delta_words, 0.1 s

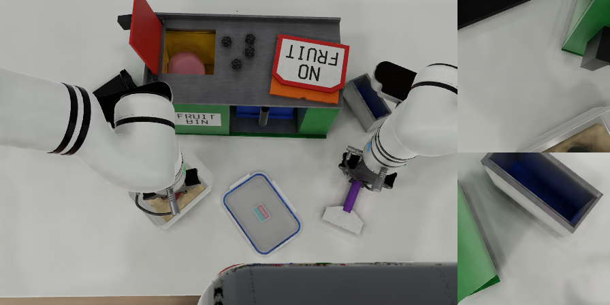R 219 777 217, 1 100 3, 91 0 -41, 14. L -89 746 190, -3 100 9, 96 0 28, 29. Camera 791, 0 95 32, 100 0 0

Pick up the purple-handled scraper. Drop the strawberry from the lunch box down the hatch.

R tipaway 0 close 9 L left 1 up 2 away 1 tipaway 0 close 5
